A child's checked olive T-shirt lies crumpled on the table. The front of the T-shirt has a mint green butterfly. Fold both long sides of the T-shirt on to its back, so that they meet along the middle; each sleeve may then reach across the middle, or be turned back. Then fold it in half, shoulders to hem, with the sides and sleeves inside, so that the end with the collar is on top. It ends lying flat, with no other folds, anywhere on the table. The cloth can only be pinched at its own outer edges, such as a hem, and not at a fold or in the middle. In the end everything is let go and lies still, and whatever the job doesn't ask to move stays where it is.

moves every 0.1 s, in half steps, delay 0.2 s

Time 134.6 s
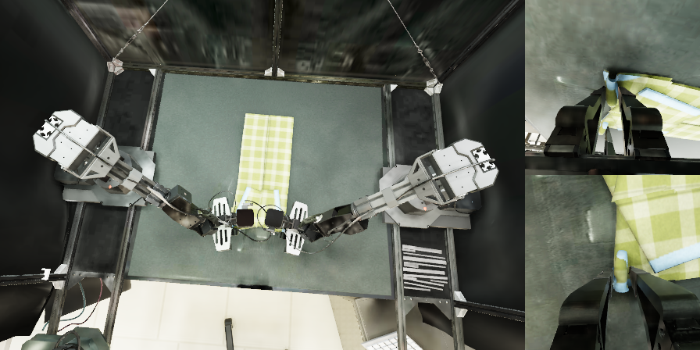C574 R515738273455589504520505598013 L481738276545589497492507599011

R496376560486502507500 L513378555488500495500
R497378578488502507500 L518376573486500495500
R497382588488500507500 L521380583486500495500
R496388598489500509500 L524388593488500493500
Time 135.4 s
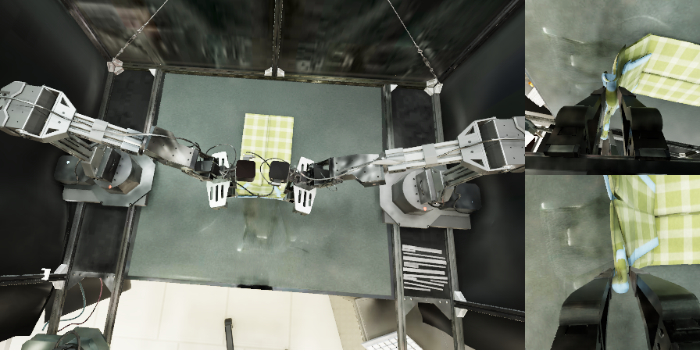C574 R517707299455589492513515598013 L482707302543589485499517599011

R502442628487498509500 L522442625486506493500
R502456632485496509500 L522456629484506493500
R504474630482496507500 L522474629482506495500
R504494630478496505500 L522492629480504497500
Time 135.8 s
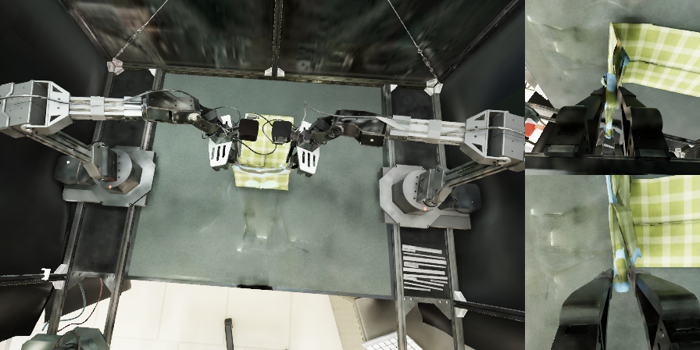C574 R518700320454587483508523597013 L484700323543587475505525597011

R504506630476494505500 L520504627478506497500
R506522626474496506500 L519520623476506497500
R505532622472496506500 L519532619474506496500
R505548612470496504500 L517546611470506498500
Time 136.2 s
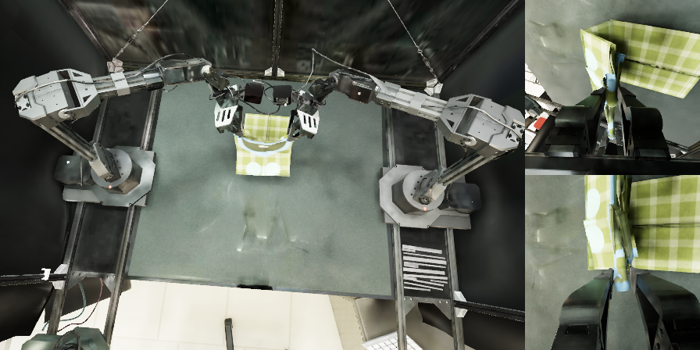C574 R519703342455584469503537593012 L486703345540584462509538592011

R505558608468496504500 L516554607468506498500
R504568600468496506500 L516564601470506498500
R504570596470496506500 L516570597470506498500
R505566584474496506500 L515566583474504496500
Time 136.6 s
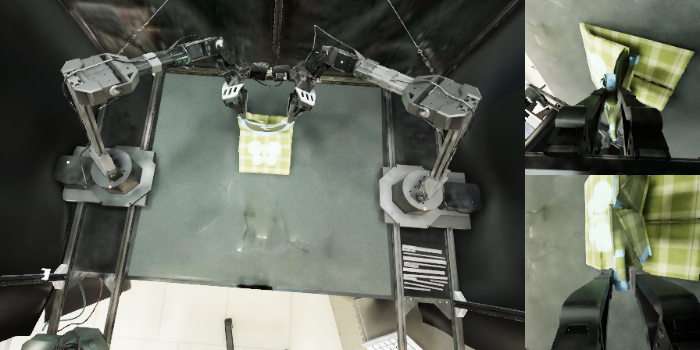C574 R520716360457576451501554584012 L487716364536575445510555583011

R504558572478496505500 L512558571478504495500
R501538552486498505500 L511536553488502495500
R498520536492500504500 L510518537494502492500
R495498522498500506500 L513496521500502492500
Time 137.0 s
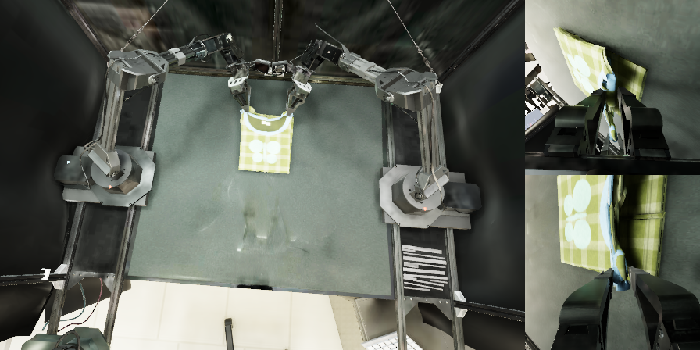C574 R521731372459567439500567574012 L488731375533567433509568573012

R497484516502500506500 L511486515504502492500
R499480512504500506500 L507484514504500492500
R499478512504502506500 L505484512504500494500
R499478512504502506500 L505484514504500494500
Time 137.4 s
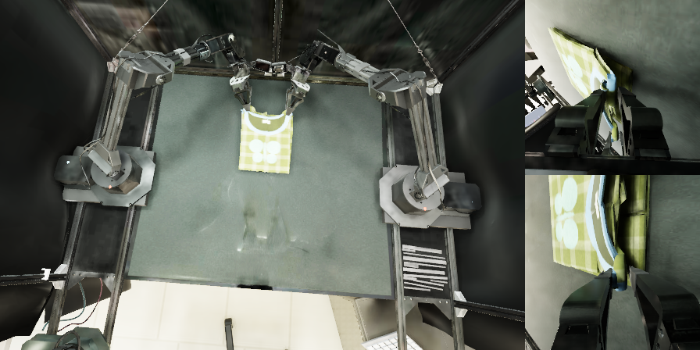C574 R521733373459566437499569573012 L489733376533565432510570571012

R499478512502502506500 L505484514504500494500
R501478510 L505484510504502494500
R498482508 L504488508
R496482506 L502490504
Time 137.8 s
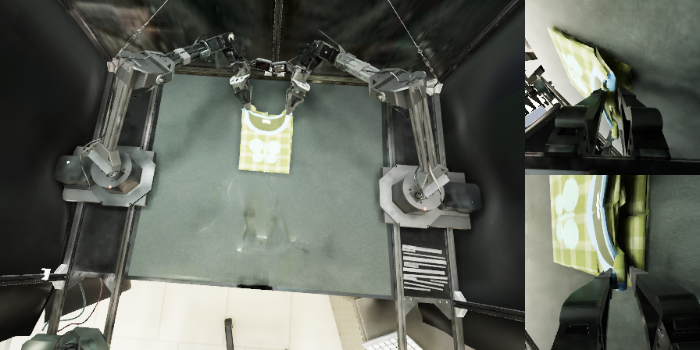C574 R521733374458566438499569573012 L489732377534565432512568572012

R498486504 L502492502
R498490502 L502494500
R500494500 L502494500
L502496500
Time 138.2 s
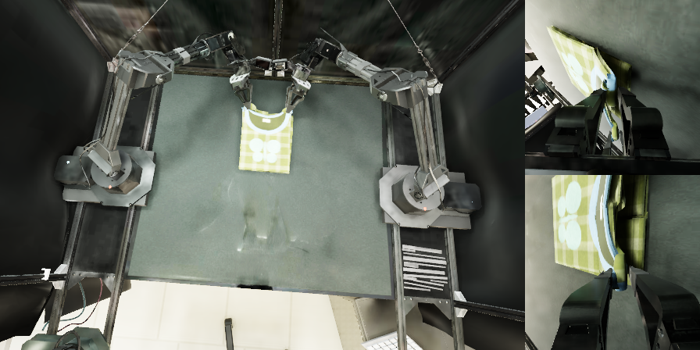C574 R521731374457566438498568574012 L489731378534565432512568572012

hold
hold
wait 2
R500500500500498500514 L500498500500500500515
R500500498500498500513 L500498500500500500515
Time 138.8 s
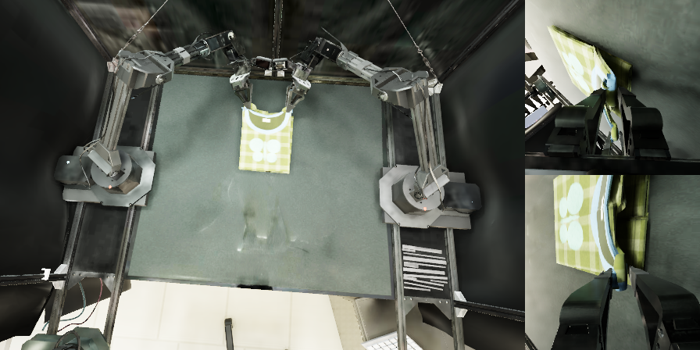C574 R521731375457566439498568574012 L489731378534565432513568572012

R498500500500500500508 L500498500500500500509
hold
hold
hold
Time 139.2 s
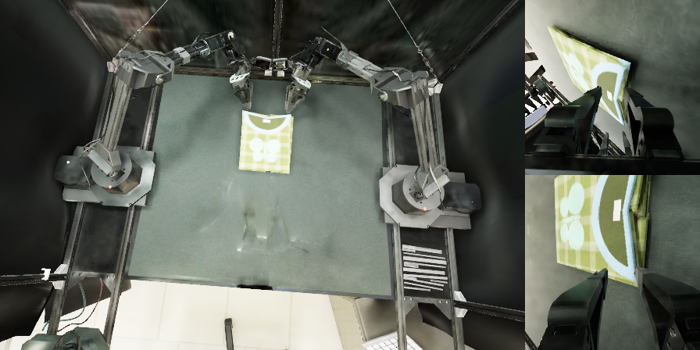C574 R521730374457566438498568574024 L489731378534565432513568572025

R502490504502500500500 L498486504502498500500
R504478506504500500500 L496474506504500500500
R518450493514506503500 L482456497516498499500
R529428480525510509500 L465442484526498498500
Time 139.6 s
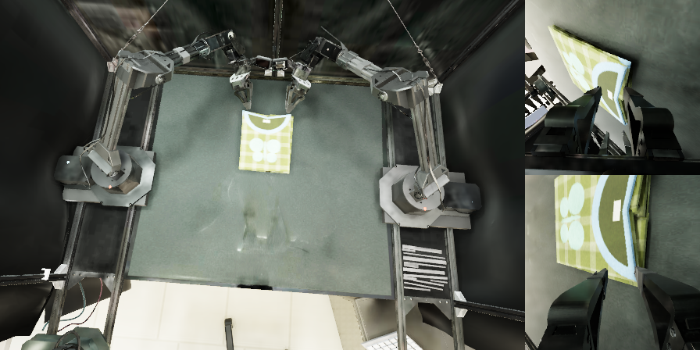C574 R521729375457566439498567574024 L489729378535566433513567573025

R547414449543516513500 L441438453542496499500
R563414422551518517500 L423440426554498503500
R572416401559520518500 L412446403562498504500
R573424387561518520500 L407452393566498506500
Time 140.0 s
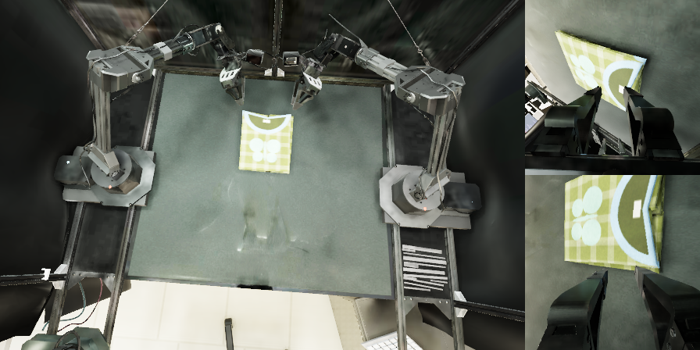C574 R528713369446574460499547588024 L480717374537579451511549587025

R563436386557514517500 L410464401559496508500
R558448398551512515500 L417474413553494509500
R544474427535508508500 L436492440539496510500
R531494448520504503500 L458502460527498508500
